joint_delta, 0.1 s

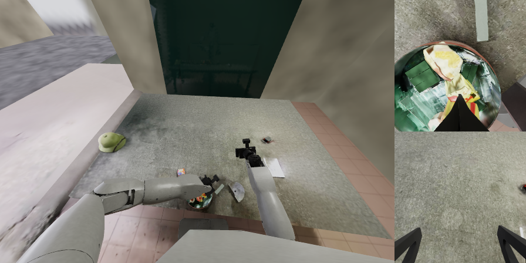R joints 6 -8 1 98 1 -41 0, 590 -278 294, 78 -7 -63, 3 -99 15, 89. L joints 38 32 -95 -94 76 50 -34, 346 -5 147, 10 -12 -99, -80 -59 -1, 0. Torso joints -65. Base. Camera 158 60 1028, 63 1 -77, 1 -100 0

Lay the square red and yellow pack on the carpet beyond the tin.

R500500500500500500500501 L489503524499522487467541 B500500500
